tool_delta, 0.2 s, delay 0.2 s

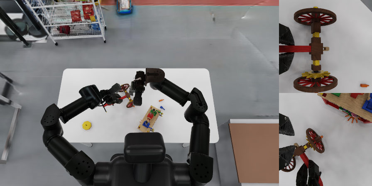R -43 1156 454, -14 99 5, -99 -15 4, 22. L -152 1291 472, 43 87 25, 48 1 -88, 14. Camera 1346, -1 93 37, 100 1 0

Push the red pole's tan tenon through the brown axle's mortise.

R495487500500510532499 L500500500500500500486
